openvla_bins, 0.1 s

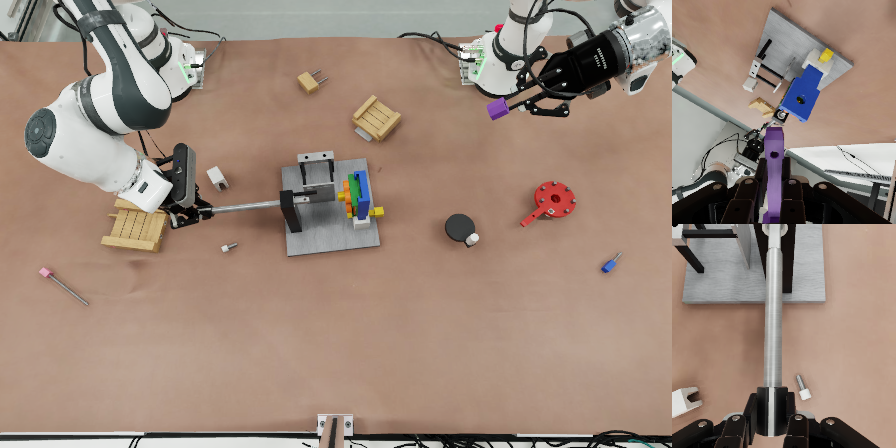R -306 -31 824, 35 28 89, 12 93 -34, 26. L 315 -222 659, -82 35 46, 44 89 10, 16. Camera 932, -2 -34 -94

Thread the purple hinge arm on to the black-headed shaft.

128 128 128 128 128 128 0 119 129 128 132 123 127 0
